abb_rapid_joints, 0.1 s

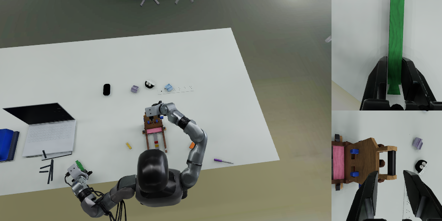R joints -119 -45 91 21 49 21 47, 387 12 216, 34 51 -79, 90 9 44, 33. L joints 31 57 46 14 -65 51 -7, 85 473 13, 39 31 -87, 62 -78 1, 16. Camera 24 -35 1083, 38 -3 -93, -7 -100 0
T_ROB_R: MoveAbsJ [-119.1,-44.8,90.6,20.8,48.7,21.5,46.9], vmax, fine, tool0;
T_ROB_R: g_MoveTo 33.1;
T_ROB_L: MoveAbsJ [30.5,56.6,45.7,13.6,-65.3,50.8,-6.9], vmax, fine, tool0;
T_ROB_L: g_MoveTo 15.6;

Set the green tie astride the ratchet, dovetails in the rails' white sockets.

T_ROB_R: g_MoveTo 34.1;
T_ROB_L: MoveAbsJ [30.6,57.0,46.1,13.6,-65.5,51.2,-6.8], vmax, fine, tool0;
T_ROB_L: g_MoveTo 0.0;
